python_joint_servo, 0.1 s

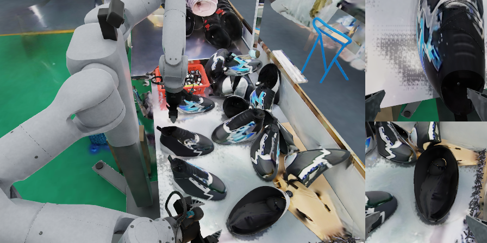R joints 6 49 -34 -119 51 6 33, 253 -407 204, 77 29 -58, 35 -94 0, 82. L joints 161 61 -142 -132 -173 3 58, 205 58 158, -3 1 -100, -21 -98 0, 82. Camera 141 -603 850, 11 66 -74, 99 -16 0
right.servo_j([0.113, 0.864, -0.591, -2.077, 0.884, 0.111, 0.578])
right.gripper.move(0.082)
left.servo_j([2.812, 1.071, -2.472, -2.307, -3.028, 0.055, 1.006])
left.gripper.move(0.082)

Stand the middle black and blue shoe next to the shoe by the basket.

left.servo_j([2.835, 1.139, -2.511, -2.282, -3.060, 0.025, 1.016])
left.gripper.move(0.083)
